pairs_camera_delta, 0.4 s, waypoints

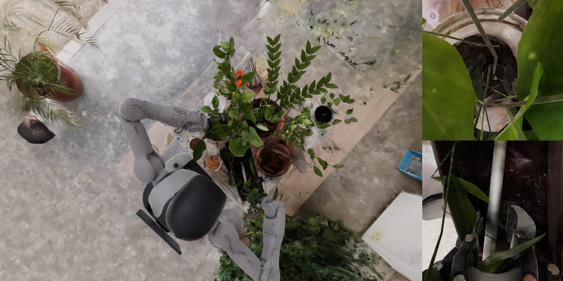R 243 304 1262, -47 -33 82, 88 -10 46, 34. L 52 -68 1217, 60 12 79, 19 94 -29, 23. Camera 1388, 0 -4 -100

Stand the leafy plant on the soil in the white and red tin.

R: position x=+14 y=+22 z=-96 rotation rx=-0.1 ry=-0.2 rz=+0.4 grip=-1 | L: position x=-70 y=-13 z=-88 rotation rx=-0.2 ry=+0.2 rz=+2.4 grip=+1
